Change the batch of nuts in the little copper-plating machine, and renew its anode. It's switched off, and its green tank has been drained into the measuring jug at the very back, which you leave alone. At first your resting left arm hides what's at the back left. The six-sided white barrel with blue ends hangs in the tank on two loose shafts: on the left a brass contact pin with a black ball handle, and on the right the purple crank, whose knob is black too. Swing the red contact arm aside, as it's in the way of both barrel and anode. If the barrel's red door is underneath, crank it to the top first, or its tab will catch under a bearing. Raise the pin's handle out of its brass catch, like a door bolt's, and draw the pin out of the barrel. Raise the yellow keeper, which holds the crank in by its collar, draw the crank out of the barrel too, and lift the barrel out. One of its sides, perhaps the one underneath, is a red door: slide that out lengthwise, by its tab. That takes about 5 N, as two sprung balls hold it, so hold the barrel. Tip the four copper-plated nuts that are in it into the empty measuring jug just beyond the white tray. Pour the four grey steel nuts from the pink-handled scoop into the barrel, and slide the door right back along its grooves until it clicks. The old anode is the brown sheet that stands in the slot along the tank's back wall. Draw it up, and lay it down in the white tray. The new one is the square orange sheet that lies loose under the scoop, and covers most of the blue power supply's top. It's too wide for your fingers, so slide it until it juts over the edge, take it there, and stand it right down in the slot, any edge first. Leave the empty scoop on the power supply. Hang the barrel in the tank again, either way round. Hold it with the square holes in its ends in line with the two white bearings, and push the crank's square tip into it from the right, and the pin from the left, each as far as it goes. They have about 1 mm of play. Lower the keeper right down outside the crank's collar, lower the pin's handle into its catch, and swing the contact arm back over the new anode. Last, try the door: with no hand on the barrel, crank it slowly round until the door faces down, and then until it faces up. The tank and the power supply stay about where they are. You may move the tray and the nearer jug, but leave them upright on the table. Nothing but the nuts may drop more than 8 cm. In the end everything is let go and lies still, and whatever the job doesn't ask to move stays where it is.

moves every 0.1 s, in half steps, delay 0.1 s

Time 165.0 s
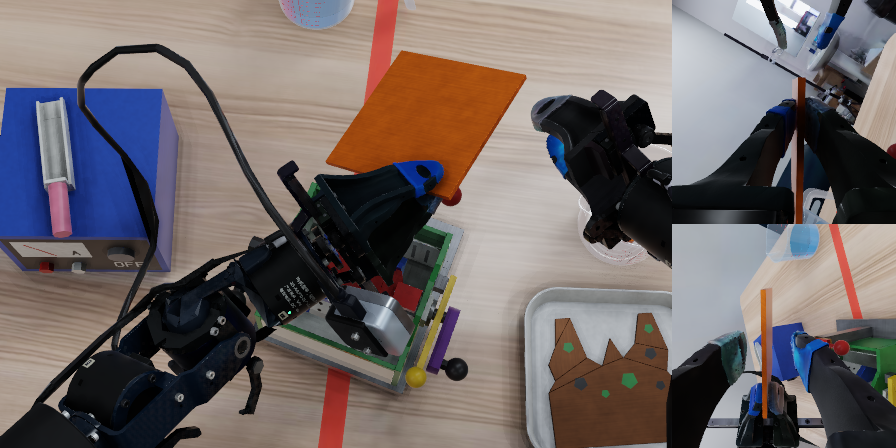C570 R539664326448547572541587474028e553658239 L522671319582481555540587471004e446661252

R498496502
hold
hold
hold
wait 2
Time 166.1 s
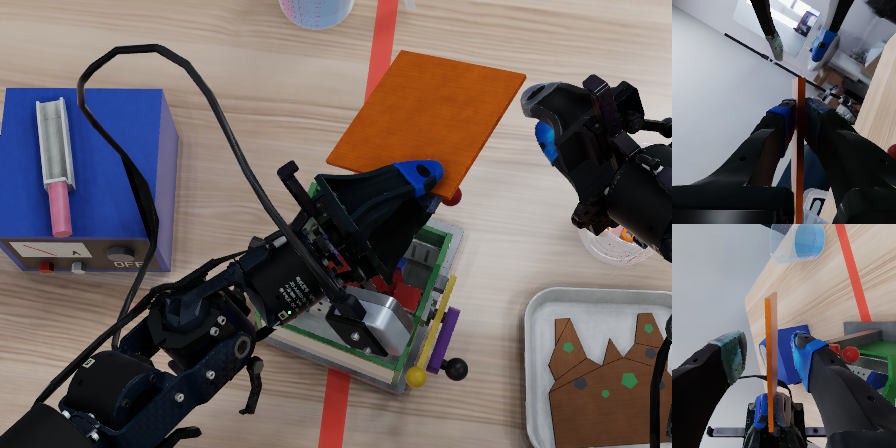C570 R536665329448546571541587473028e550659242 L521671319582481555540587471004e446661252

R485506512e466506516
R486502514
R485504512
R489506511
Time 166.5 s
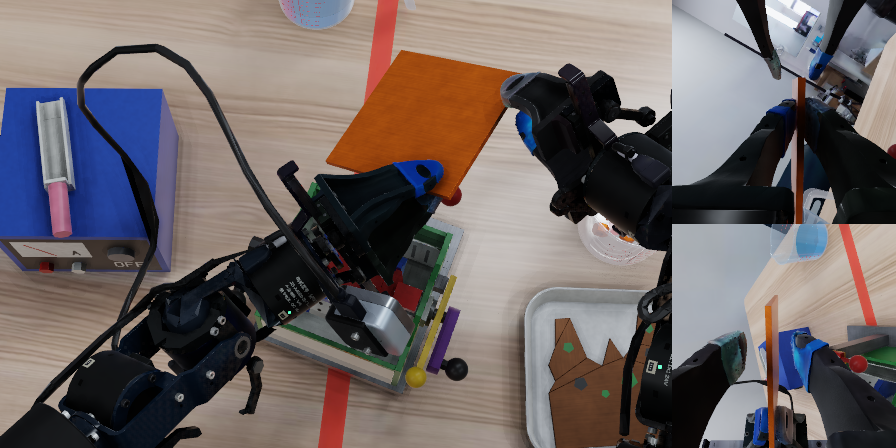C570 R534667331447546571541587473028e546659244 L521671319582481555540587471004e446661252

R489506511
R487508510498500500500
R487506510
R491504505500500498472
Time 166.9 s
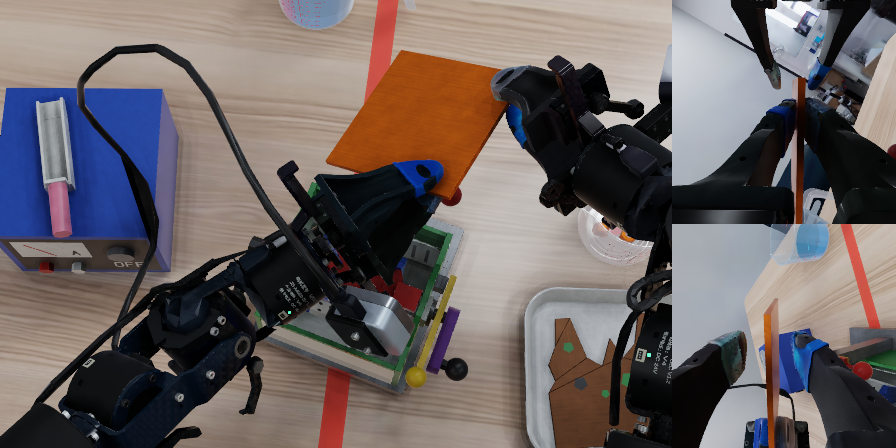C570 R533668333447547571540587473028e545659246 L521671319582481555540587471004e446661252

R496502502500500498472
R498500500500500500487
hold
hold
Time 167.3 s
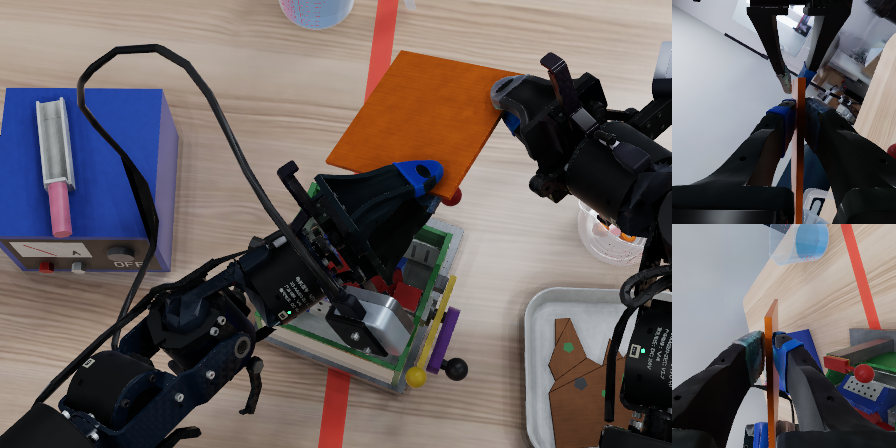C570 R532668333448547571541587473004e544659246 L521671319582481555540587471004e446661252

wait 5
L502500500500500500525
L502500500500500500525
L502502498498502502517
hold
L474508485
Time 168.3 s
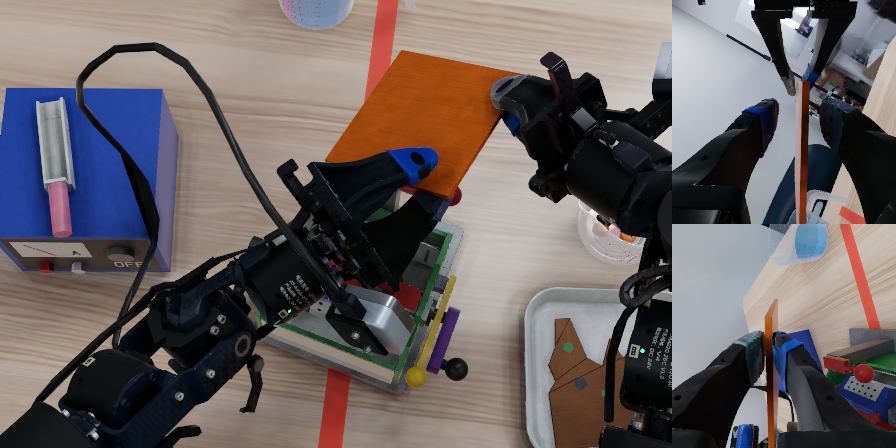C570 R532668333448547571541587472004e544659246 L522670319582480554540587472028e444661252

L448514472
R496502497503490494496 L430514472495498511500
R493502493508480485496 L423508481492496517500
R499500494508480483496 L432500488494496517500
